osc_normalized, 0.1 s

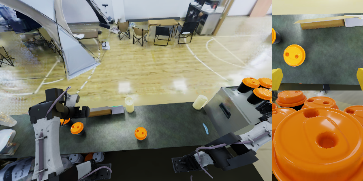R 175 -722 339, 55 -76 -34, -81 -58 0, 72. L 268 358 296, 45 0 -89, 1 -100 0, 94. Camera -61 28 850, 65 -3 -76, -7 -100 -2

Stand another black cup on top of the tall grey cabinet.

[0.004, -0.012, -0.015, 0.000, 0.000, 0.000, -0.51, 0.000, 0.000, 0.000, 0.000, 0.000, 0.000, -1.00]
